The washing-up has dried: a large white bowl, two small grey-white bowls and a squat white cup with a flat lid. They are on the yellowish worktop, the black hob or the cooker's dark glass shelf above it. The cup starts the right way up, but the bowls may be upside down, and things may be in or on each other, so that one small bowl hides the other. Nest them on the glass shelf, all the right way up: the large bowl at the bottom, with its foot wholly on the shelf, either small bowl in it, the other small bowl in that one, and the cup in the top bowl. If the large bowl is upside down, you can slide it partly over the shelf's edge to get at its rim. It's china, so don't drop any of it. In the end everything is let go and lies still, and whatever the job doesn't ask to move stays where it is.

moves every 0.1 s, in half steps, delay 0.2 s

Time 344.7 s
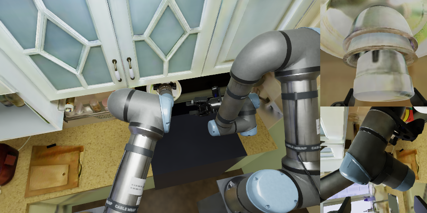C558 R534695367405531505531595498088 L508731443498552586400500497079

L500540518488500499490
L501538516488500499490
L501538515488500499490
L501538513488500499490
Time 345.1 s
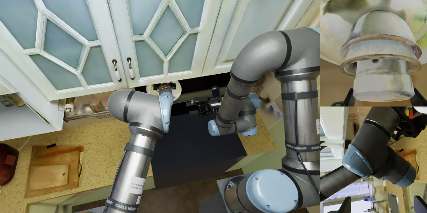C558 R534695367405531505531595498088 L507736445498556583400500497079

L500534510488500499490
L500530510490500500490
L500522508492500498490
L501518506
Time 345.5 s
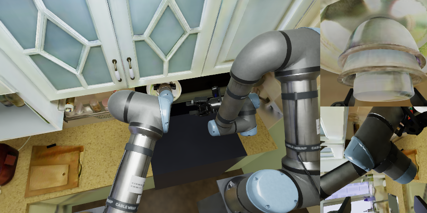C558 R534695367405531505531595498088 L507740446498560580400500497079

L501512504
L500506502
hold
hold
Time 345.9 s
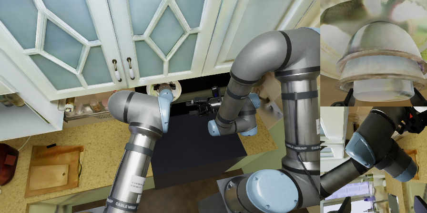C558 R534695367405531505531595498088 L507742447498561579400500497079

L500500502500502500514
L502500500500502500509
L502500500500502500509
L502500500500500500509
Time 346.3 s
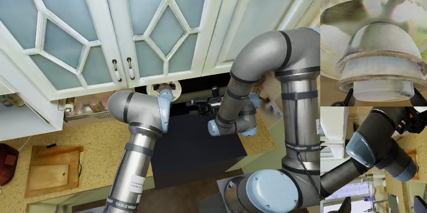C558 R534695367405531505531595498088 L507742447498561579400501497079

L500500500500500500509
hold
hold
hold
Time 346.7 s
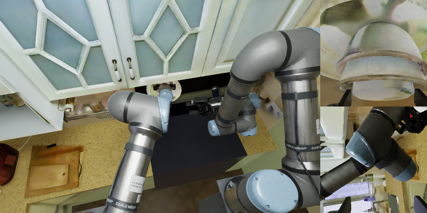C558 R534695367405531505531595498088 L507742447498561579400501498088

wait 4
L500496498
L500492498
L500482490
L502474482
L503468478
L502466472
L505466466
